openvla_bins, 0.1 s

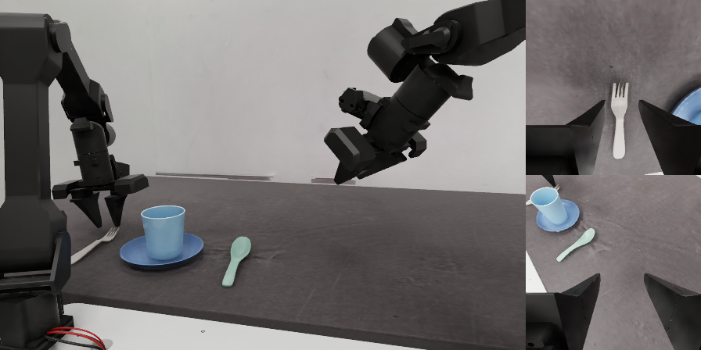R 141 1 575, -41 65 64, 76 -14 63, 52. L -320 96 747, 12 97 19, 97 -8 -23, 39. Camera 289, 0 -98 -21

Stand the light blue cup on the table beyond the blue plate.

128 128 128 128 128 128 154 128 127 128 128 128 128 114
